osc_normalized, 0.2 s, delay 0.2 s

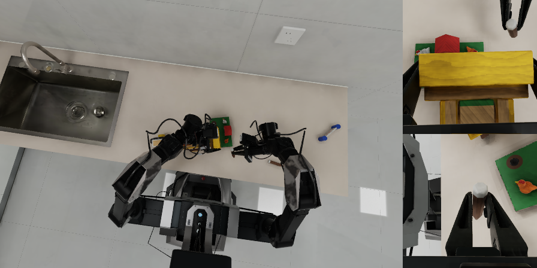R 332 -119 119, -16 79 -59, 93 -8 -36, 13. L 375 -24 164, 17 -79 -59, -98 -22 0, 95. Camera 239 20 950, 18 3 -98, 13 -99 -1

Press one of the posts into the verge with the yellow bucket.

[0.120, 0.105, -0.022, 0.181, -0.187, 0.108, 1.00, 0.000, 0.000, 0.000, 0.000, 0.000, 0.000, -0.04]
